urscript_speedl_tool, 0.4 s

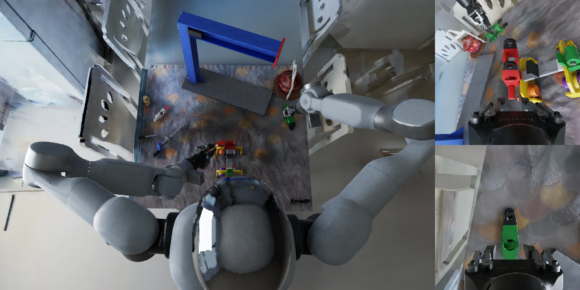R 313 1172 529, -7 96 25, -97 -1 -24, 51. L -21 1117 356, 51 61 61, 0 70 -71, 24. Camera 1217, -1 95 31, 100 1 0

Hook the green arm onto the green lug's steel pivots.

speedl(in_tool([0.000, 0.001, 0.014, 0.00, 0.02, -0.01]), a=5) # right
rq_move(228) # right
speedl(in_tool([0.000, 0.000, 0.000, 0.00, 0.00, 0.00]), a=5) # left
rq_move(193) # left
